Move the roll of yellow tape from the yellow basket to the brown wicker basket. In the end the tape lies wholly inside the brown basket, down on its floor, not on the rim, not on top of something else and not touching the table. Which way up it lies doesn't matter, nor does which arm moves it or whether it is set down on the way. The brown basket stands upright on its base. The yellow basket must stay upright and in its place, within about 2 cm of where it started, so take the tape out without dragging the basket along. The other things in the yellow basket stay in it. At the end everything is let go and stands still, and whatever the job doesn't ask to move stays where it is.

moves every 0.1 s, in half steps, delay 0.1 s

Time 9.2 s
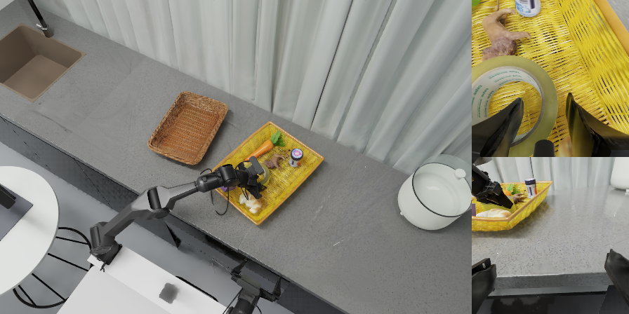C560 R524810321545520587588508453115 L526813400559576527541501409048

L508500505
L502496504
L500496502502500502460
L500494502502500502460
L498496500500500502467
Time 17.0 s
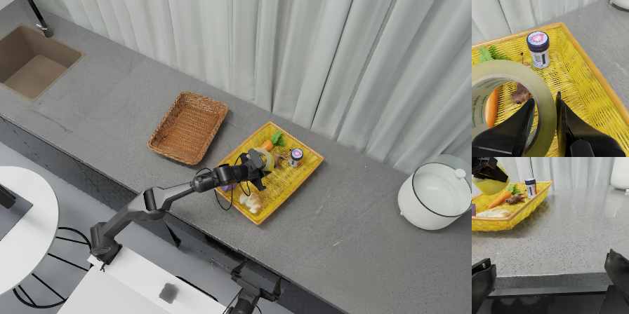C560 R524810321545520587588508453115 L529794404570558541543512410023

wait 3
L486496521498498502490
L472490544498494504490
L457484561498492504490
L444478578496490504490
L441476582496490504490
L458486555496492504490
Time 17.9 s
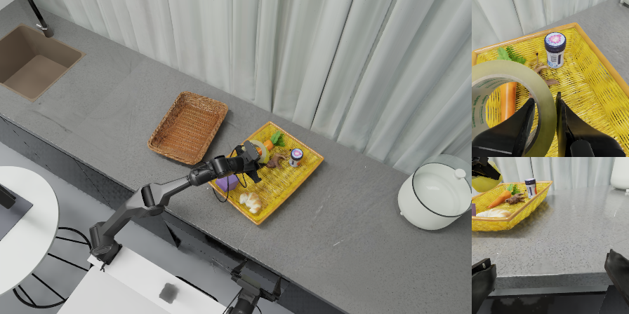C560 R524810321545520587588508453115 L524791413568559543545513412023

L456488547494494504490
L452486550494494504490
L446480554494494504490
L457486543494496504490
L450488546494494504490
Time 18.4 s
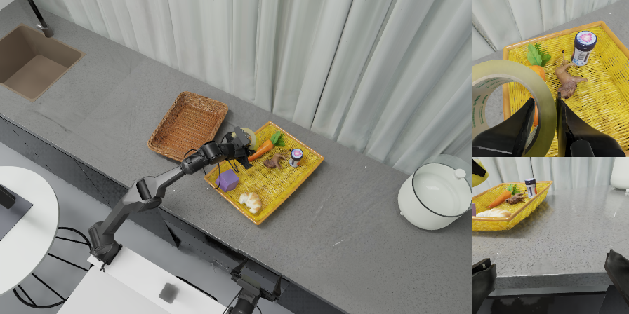C560 R524810321545520587588508453115 L515789425564562546549513414023

L446488548492496503490
L440488553492496503490
L455492539492496503490
L449494538492496503490
L443494540492496503490
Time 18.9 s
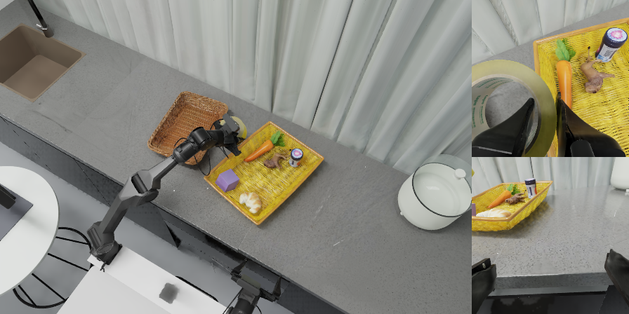C560 R524810321545520587588508453115 L504786436560564547552514416023

L436502545490498505490
L453506532490498503490
L447512532488498505490
L441514534488498505490
L433516535485500507490
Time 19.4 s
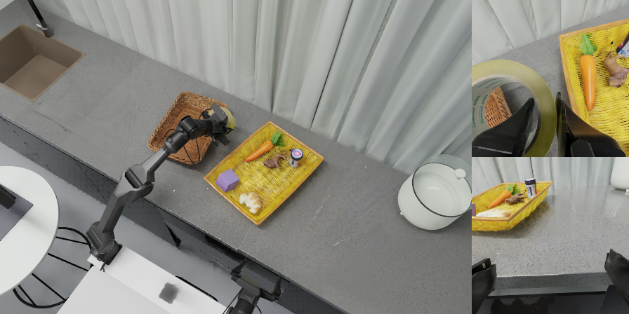C560 R524810321545520587588508453115 L493784445557567548554514417023

L452516522486500505490
L448524524485498507490
L442530524483498507490
L436534525481500507490
L453530514482500505490
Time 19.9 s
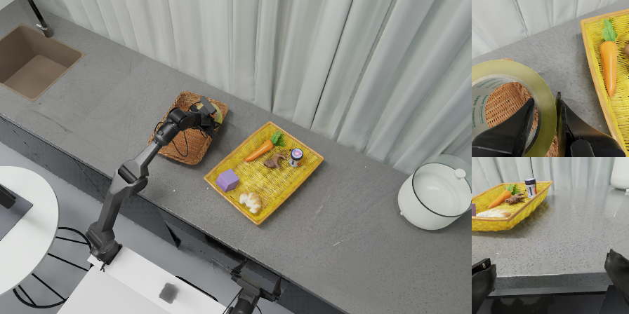C560 R524810321545520587588508453115 L480786452552572546555513417023

L451540514479500506490
L447550510477500508490
L441562509475502510490
L458552503477502506490
L462562501477500506490
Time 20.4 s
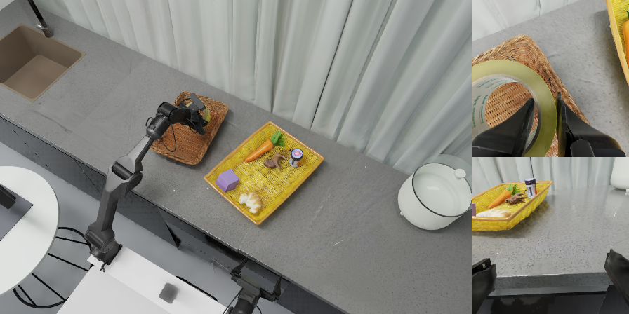C560 R524810321545520587588508453115 L468792458547578542555511417023

L466574495475500506490
L468584496473502508490
L482568495478502504490
L490562493482500501490
L499568490482500501490
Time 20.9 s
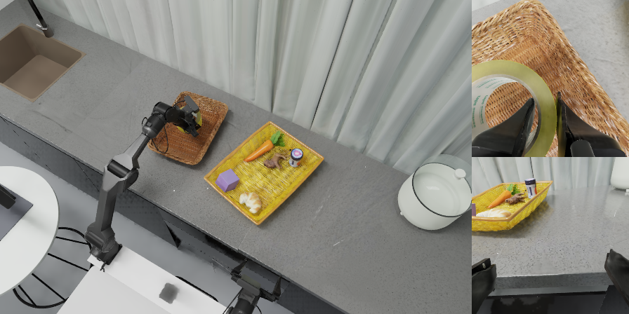C560 R524810321545520587588508453115 L460801459541583536555509417023

L503570486482500499490
L503558484482500499490
L505548486484500497490
L503540486484500497490
L503538486484500497490
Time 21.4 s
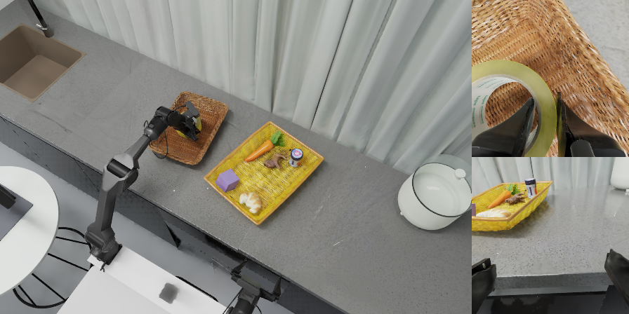C560 R524810321545520587588508453115 L459809459539585534554508416023

L503538484484500497490
L503540484484500497490
L503540484484500497490
L503532484484498497490
L503526486486498497490
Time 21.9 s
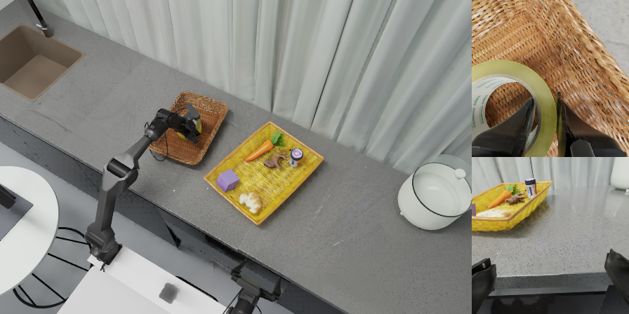C560 R524810321545520587588508453115 L459813459539586533554508416023

L503522486486498497490
L503522484484498497490
L503522484484498497490
L501522484484498497490
L501522486486498497490
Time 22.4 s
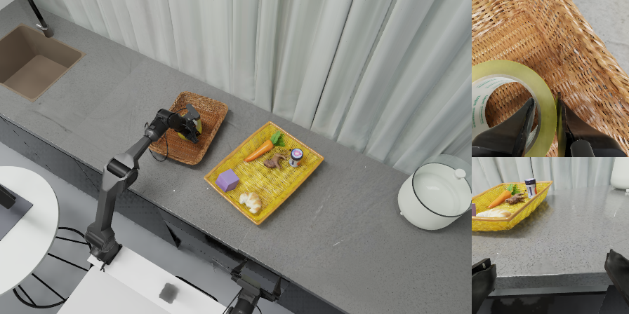C560 R524810321545520587588508453115 L459813459540586533554507416023

L501520488488500499490
L499518492492500501490
L498514494
L500512494
L500512494
L498512496
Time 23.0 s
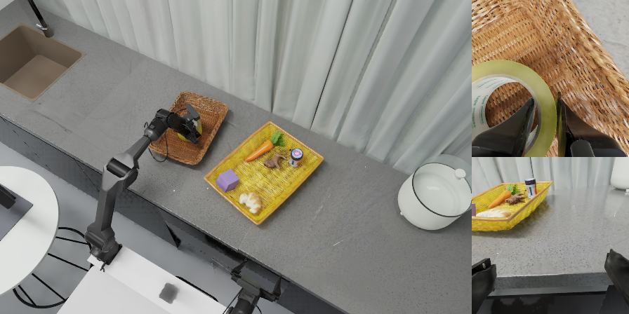C560 R524810321545520587588508453115 L459814458541586530554504416023

L500510496
L500510496
L500510498
L500508498
L500508498
L498508498
L498508500
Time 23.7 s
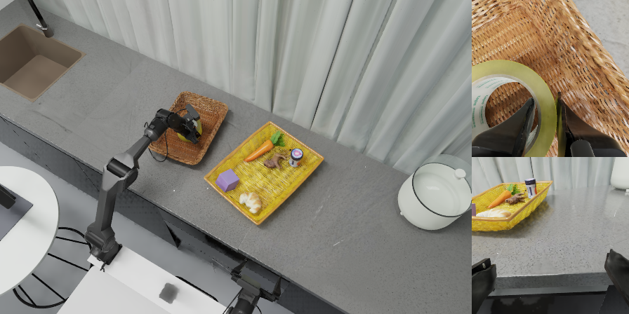C560 R524810321545520587588508453115 L459814458541586530554504416023

L498506500
L500506498
L500506498
L500506498
L498504500
L498504500
L500504498498500500522
L502502498500500500522
L494486494500500500518
L487458493
L477420486506502494500
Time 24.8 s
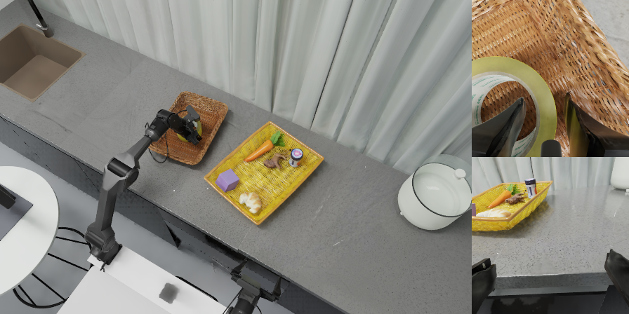C560 R524810321545520587588508453115 L459816457540587528555502416043

L469384480511502491500
L468354479517502483500
L469340480522502480500
L481380486519504485500
L490422495515504491500
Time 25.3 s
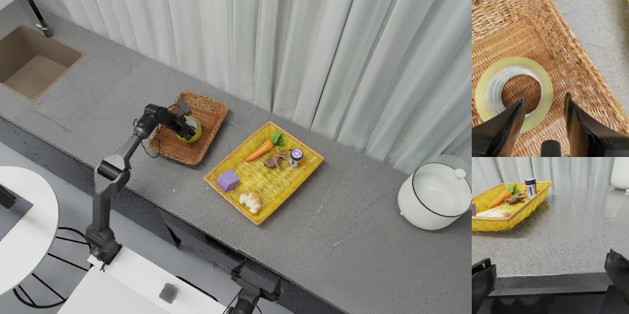C560 R524810321545520587588508453115 L454799453544585529555500417043

L498452502512504495500
L502460504512502495500
L502460506512502495500
L502460506513502493500
L502464506510502495500
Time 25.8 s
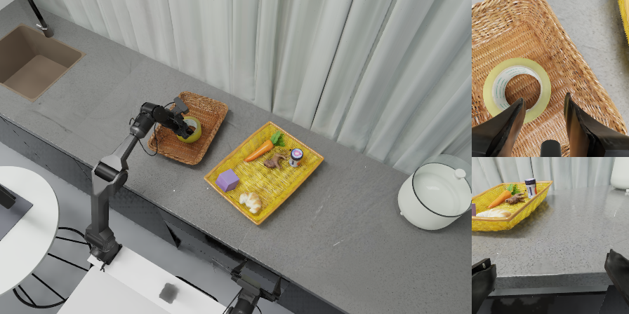C560 R524810321545520587588508453115 L453796452545584530555500416043

L502472504508502495500
L502484506506500496500
L502494504
hold
hold
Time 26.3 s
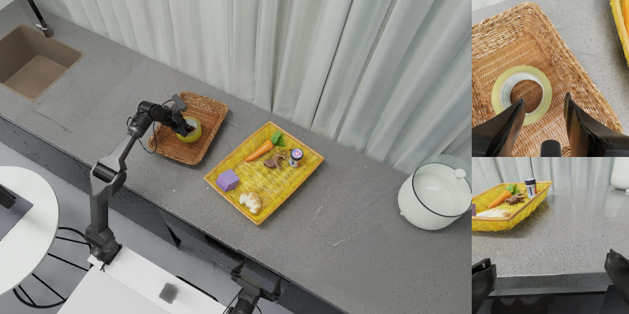C560 R524810321545520587588508453115 L453791453548581533554503416044

hold
hold
hold
hold
hold
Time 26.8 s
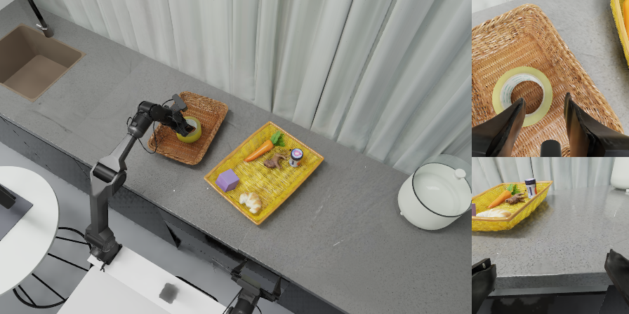C560 R524810321545520587588508453115 L453791453548581533554503416044

hold
hold
hold
hold
hold
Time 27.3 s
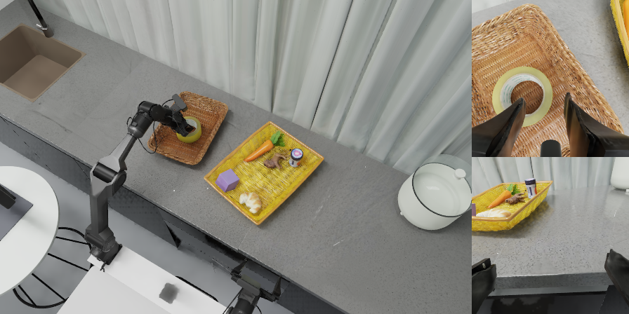C560 R524810321545520587588508453115 L453791453548581533554503416044

hold
hold
hold
hold
hold
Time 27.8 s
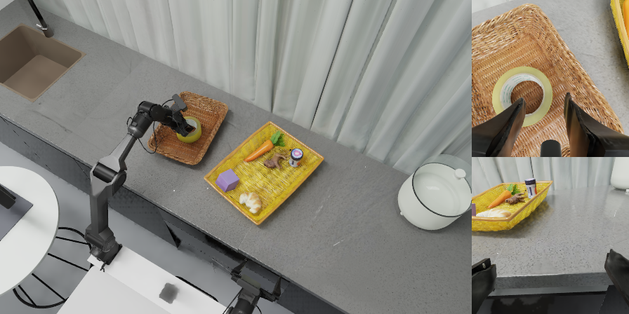C560 R524810321545520587588508453115 L453791453548581533554503416044

done
